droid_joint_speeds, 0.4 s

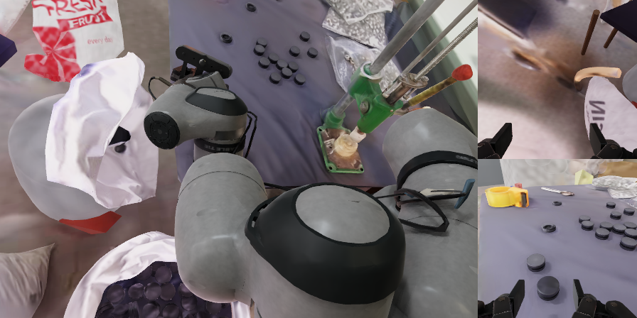R joints -81 -76 119 -140 2 168 107, 525 -453 53, 52 -74 -43, -81 -58 1, 60. L joints 8 -63 5 -163 -1 127 12, 349 534 395, 47 0 -89, -1 -100 0, 89. Camera 84 5 690, 26 -50 -82, -56 -77 29

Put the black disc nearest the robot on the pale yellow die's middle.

[-0.17, -0.14, 0.09, 0.13, 0.00, 0.09, 0.07, 0.33, 0.00, 0.00, 0.00, 0.00, 0.00, 0.00, 0.00, 0.00]
